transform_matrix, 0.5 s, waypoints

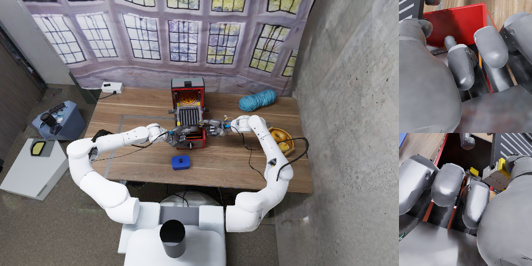R 587 -51 206, 6 100 0, 0 0 100, 25, tips -44 -148 235, -43 -183 236, -15 -137 142, 7 -135 145, 23 -142 130. L 558 13 187, 49 -87 -10, -17 2 -99, 21, tips -36 148 229, -35 178 230, -12 139 145, 10 140 147, 28 145 133. Camera -161 -49 1350, 52 0 -86, 4 -100 2
right matrix: -0.998 -0.005 0.056 0.587 0.056 0.000 0.998 -0.051 -0.005 1.000 0.000 0.206; gripper: 0.025; thumb: -0.044 -0.148 0.235; index: -0.043 -0.183 0.236; middle: -0.015 -0.137 0.142; ring: 0.007 -0.135 0.145; little: 0.023 -0.142 0.130
left matrix: -0.857 -0.169 0.487 0.558 -0.497 0.015 -0.868 0.013 0.140 -0.985 -0.097 0.187; gripper: 0.021; thumb: -0.036 0.148 0.229; index: -0.035 0.178 0.230; middle: -0.012 0.139 0.145; ring: 0.010 0.140 0.147; little: 0.028 0.145 0.133

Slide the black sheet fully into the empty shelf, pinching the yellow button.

right matrix: -0.998 -0.007 0.059 0.586 0.059 -0.001 0.998 -0.051 -0.007 1.000 0.002 0.206; gripper: 0.000; index: -0.042 -0.183 0.236
left matrix: -0.858 -0.164 0.487 0.564 -0.497 0.019 -0.868 0.014 0.133 -0.986 -0.098 0.189; gripper: 0.025
